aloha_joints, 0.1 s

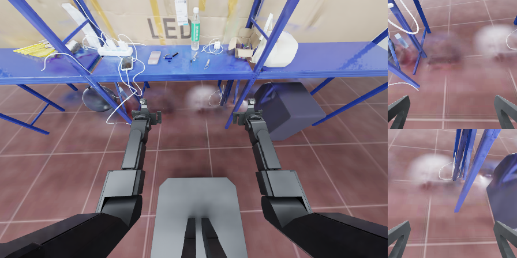R joints -6 9 1 -87 -1 -1 35, 607 -265 -66, 84 -8 -54, -1 -99 13, 99. L joints 6 -9 1 85 1 1 -34, 612 284 -65, 84 11 -53, 5 -99 -13, 99. Torso joints 100. Base. Camera 218 29 446, 49 0 -87, -1 -100 0
[0.112, -0.152, 0.019, 1.490, 0.014, 0.012, -0.596, 0.99, -0.097, 0.151, 0.019, -1.514, -0.020, -0.013, 0.610, 0.99, 0.100, 0.000, 0.000, 0.000]

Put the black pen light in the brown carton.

[0.112, -0.155, 0.019, 1.490, 0.024, -0.008, -0.628, 0.59, -0.097, 0.151, 0.019, -1.516, -0.024, 0.004, 0.658, 0.59, 0.100, 0.000, 0.000, 0.000]
